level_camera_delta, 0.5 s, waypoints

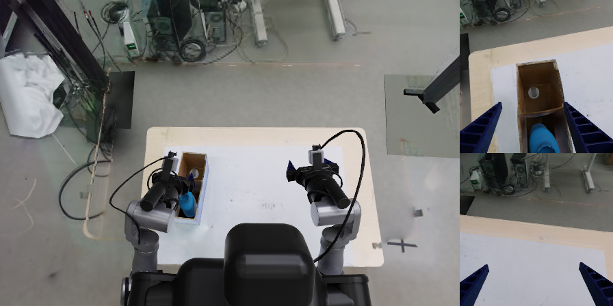R 246 1089 375, -13 59 79, 99 1 16, 103. L -187 1108 339, 17 69 70, 97 0 -23, 75. Camera 1389, -1 94 35, 100 1 0

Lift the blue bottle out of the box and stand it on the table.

L494532410469515510487
